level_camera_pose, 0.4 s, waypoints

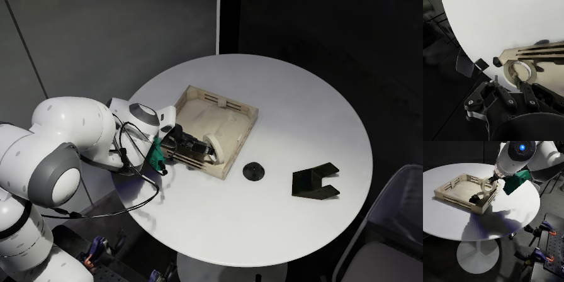R -9 1095 804, 79 61 6, -44 49 75, 46. Camera 1220, 0 80 61, 100 0 0
R498774451579561506456549575046

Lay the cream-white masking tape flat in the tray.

R496777451581558508457550575046
